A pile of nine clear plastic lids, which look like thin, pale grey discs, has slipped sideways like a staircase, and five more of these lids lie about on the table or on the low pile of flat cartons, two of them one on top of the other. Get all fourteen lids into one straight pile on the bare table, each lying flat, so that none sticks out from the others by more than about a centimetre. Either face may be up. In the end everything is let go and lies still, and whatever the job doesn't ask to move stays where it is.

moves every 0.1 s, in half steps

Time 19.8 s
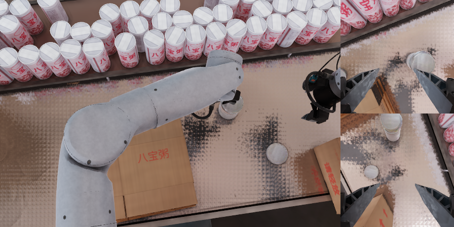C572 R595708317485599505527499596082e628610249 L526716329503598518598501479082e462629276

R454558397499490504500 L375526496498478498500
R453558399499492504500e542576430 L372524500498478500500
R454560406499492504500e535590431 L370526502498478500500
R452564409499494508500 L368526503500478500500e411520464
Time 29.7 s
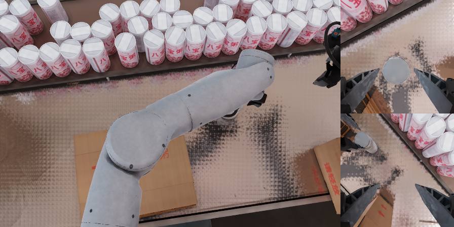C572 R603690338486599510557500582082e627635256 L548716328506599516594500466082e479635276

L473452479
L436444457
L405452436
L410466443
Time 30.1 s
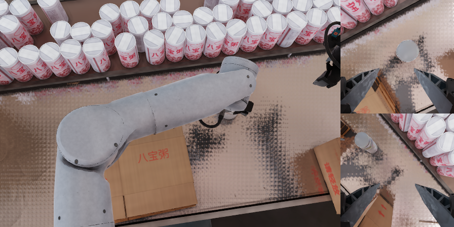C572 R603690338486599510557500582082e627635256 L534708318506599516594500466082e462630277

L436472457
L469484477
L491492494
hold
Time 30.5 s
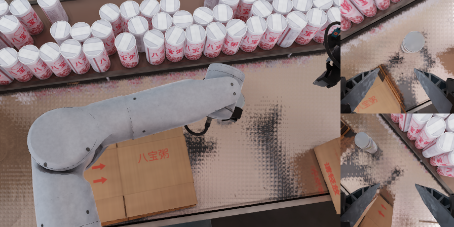C572 R603690338486599510557500582082e627635256 L528705314506599516594500466082e453627275

hold
hold
hold
hold
hold
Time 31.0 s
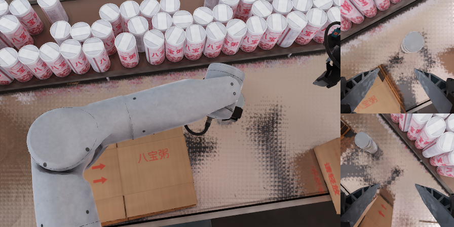C572 R603690338486599510557500582082e627635256 L528705314506599516594500466082e453627275

hold
hold
hold
hold
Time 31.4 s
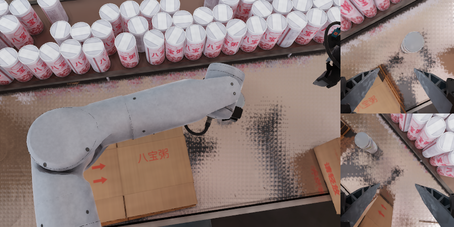C572 R603690338486599510557500582082e627635256 L528705314506599516594500466082e453627275

hold
hold
hold
hold
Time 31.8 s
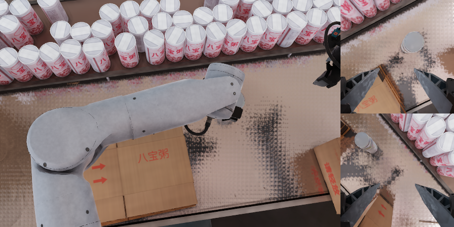C572 R603690338486599510557500582082e627635256 L528705314506599516594500466082e453627275

done
